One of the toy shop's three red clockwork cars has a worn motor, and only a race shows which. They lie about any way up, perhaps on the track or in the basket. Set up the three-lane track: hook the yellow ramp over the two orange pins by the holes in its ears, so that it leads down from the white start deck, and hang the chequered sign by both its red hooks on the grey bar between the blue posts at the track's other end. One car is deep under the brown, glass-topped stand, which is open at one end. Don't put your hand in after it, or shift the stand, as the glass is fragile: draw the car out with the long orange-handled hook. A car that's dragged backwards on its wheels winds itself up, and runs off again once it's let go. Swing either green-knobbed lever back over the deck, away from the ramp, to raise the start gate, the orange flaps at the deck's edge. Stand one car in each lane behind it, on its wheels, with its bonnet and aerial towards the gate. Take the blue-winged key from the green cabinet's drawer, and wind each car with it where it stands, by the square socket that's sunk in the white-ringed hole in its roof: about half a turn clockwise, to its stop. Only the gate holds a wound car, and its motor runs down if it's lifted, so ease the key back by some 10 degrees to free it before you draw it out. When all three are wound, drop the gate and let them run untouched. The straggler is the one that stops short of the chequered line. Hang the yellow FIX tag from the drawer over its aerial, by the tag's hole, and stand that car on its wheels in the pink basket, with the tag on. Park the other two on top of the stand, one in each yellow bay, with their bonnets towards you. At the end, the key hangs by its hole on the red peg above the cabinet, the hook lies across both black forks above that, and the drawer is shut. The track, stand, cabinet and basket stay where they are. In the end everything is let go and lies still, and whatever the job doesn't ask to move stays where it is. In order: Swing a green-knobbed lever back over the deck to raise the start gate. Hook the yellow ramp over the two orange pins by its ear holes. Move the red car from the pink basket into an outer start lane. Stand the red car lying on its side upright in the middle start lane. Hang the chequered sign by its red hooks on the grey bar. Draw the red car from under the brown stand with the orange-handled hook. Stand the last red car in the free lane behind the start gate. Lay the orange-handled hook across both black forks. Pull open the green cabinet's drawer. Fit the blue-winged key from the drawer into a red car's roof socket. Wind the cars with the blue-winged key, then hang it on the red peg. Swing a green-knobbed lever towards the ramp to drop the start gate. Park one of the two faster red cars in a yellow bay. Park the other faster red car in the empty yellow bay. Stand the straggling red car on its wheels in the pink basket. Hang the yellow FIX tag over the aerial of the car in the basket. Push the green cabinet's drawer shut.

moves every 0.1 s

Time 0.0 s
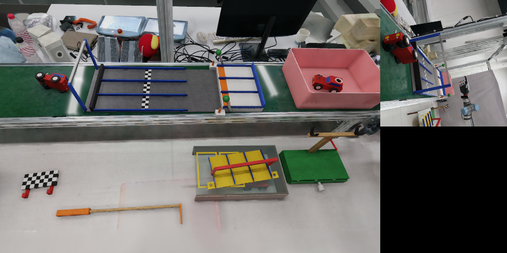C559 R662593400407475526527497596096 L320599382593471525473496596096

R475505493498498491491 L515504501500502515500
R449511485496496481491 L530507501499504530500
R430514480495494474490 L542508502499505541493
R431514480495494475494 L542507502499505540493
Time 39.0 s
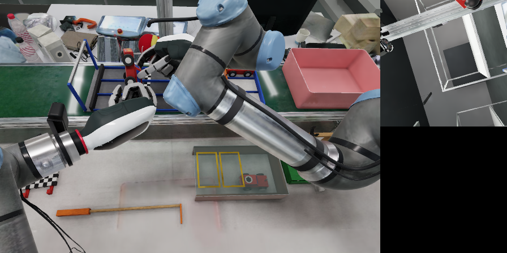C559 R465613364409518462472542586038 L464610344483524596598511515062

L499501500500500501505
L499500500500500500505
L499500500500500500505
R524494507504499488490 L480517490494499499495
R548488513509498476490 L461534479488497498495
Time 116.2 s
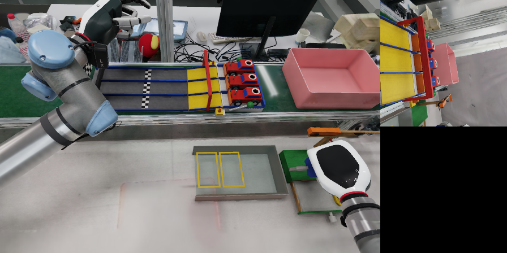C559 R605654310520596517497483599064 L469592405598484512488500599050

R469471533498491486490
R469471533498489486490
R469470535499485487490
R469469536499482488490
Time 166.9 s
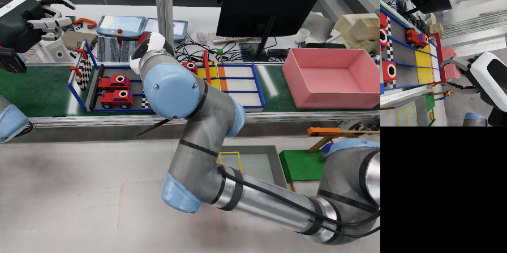C559 R480623365512599508459498591048 L411591395598484512488500599054

R501500500500500500505 L428498487
R501500500500500500505 L428498487
R500499501500500500505 L429498487
R501499501500500500505 L429497488
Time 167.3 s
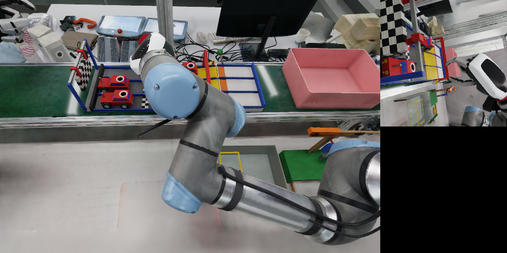C559 R480623365513599508459498591048 L385590390598484512488500599054

R501500501500500500505 L454498493
R501500501500500500505 L480500497
R500500500500500500505
R500500500500500500505
R473506502499508500505
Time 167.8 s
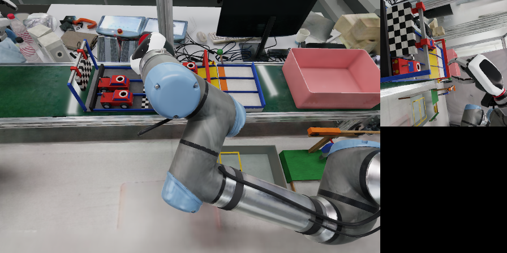C559 R480623365512599508459498591048 L377589389598484512488500599054

R447512505499515501505
R426515505499521502505
R427514505499520503505
R431517504499519503505
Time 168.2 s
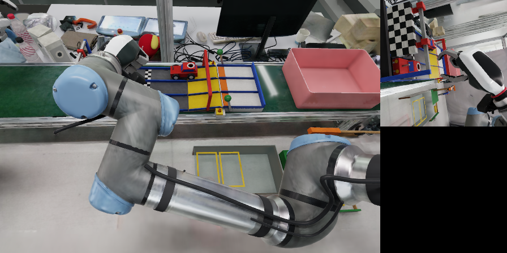C559 R459628368512599504480499598048 L377590388598484512488500599054

R436519503499517502505
R458530501499511501505
R477537500499506501505
R493536499500502501505
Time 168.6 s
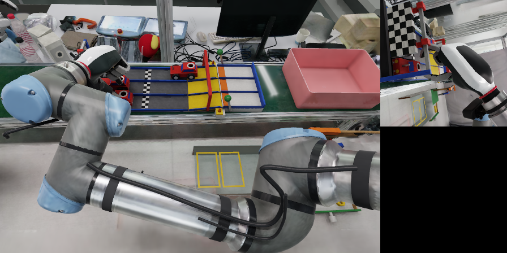C559 R442640369511599500497500600048 L377590388598484512488500599054

R497528498500501500505
R497513498500500500505
R499508499500500500505
R499503499500500500505
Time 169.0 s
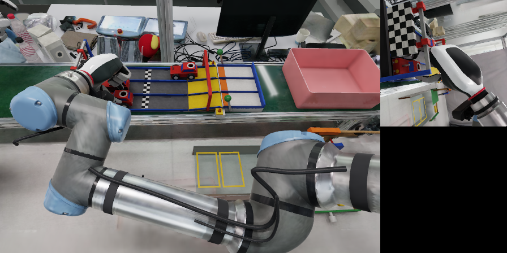C559 R442645369511599501497500600048 L377590388598484512488500599054

R499500498500499500505
R499501498500500500505
R499501498500500500505
R499502499500500500505
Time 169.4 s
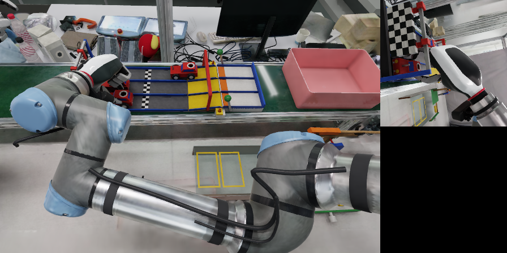C559 R442645369511599501497500600048 L377590388598484512488500599054

R499499499500499500505
R499499499500500500505
R500501499500500500505
R501501500500500500505
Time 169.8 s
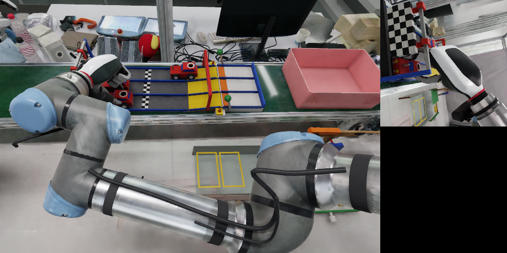C559 R442645368511599501497500600048 L377590388598484512488500599054

R500499500500500500505
R501500501500500500505
R501501501500500500505
R500499501500500500505
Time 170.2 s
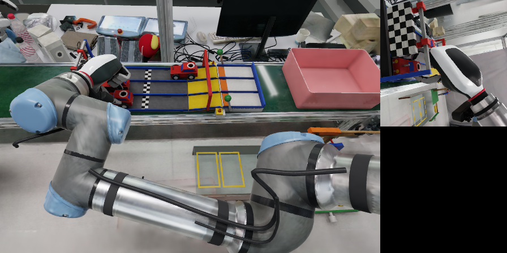C559 R441645368510599501497500600048 L377590388598484512488500599054

R500500500500500500505
R501500500500500500505
R500499501500500500505
R500500501500500500505
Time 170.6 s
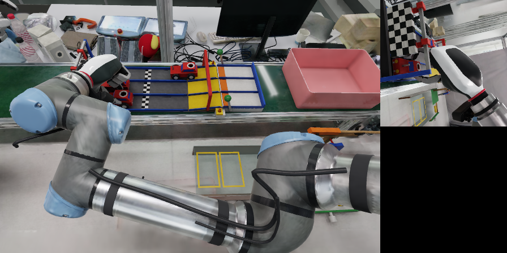C559 R442645368510599501497500600048 L377590388598484512488500599054

R500500501500500500505
R499499500500500500505
R500499500500500500505
R500499500500500500505
R500500500500500500505
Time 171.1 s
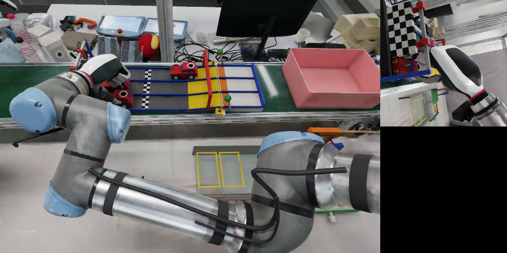C559 R441645369510599501497500600049 L377590388598484512488500599054

hold
hold
R500500500500500500460
R500500500500500500460
R500500500500500500471
